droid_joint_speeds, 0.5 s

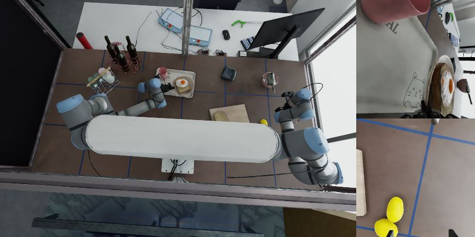R joints 85 -106 107 -92 132 -7, 362 -799 194, -10 -4 -99, 20 -98 2, 88. L joints -39 -134 -81 28 109 73, 571 84 104, 32 -75 -58, 23 -54 81, 5. Camera -143 13 1584, 28 1 -96, 5 -100 1

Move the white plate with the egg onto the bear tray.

[0.00, 0.00, 0.00, 0.00, 0.00, 0.00, 0.00, -0.03, -0.03, 0.04, -0.01, -0.01, -0.04, 1.00]
